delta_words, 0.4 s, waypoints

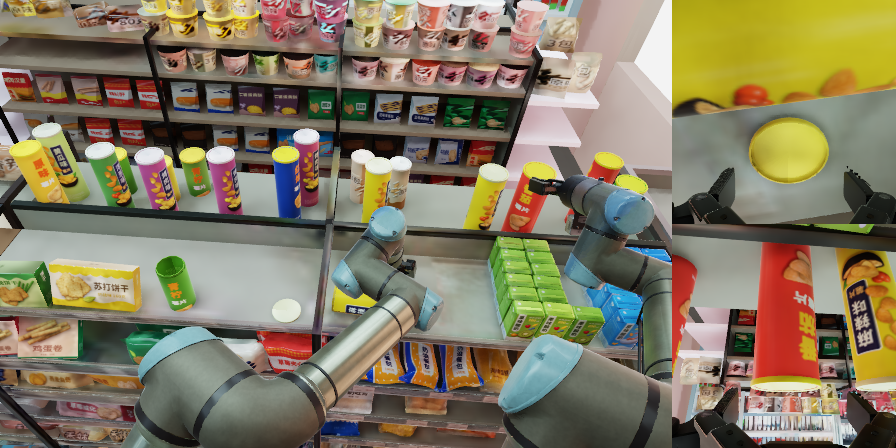R 539 684 884, -1 46 89, -100 0 -1, 87. L 158 932 797, 11 92 37, -96 -1 29, 88. Camera 939, 2 69 72, 100 -3 0

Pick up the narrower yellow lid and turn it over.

R right 0 open 1 L down 20 tipaway 0
